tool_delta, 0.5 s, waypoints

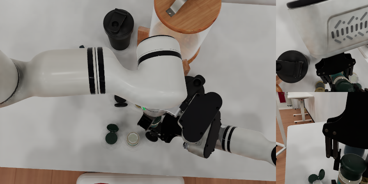R 59 721 100, -76 58 27, 33 -1 94, 38. L 54 659 102, 5 100 -4, -58 0 -81, 38. Camera 865, 3 97 24, 100 -3 0

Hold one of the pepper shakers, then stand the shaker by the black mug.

R501500500500501500462 L502497499493500610462
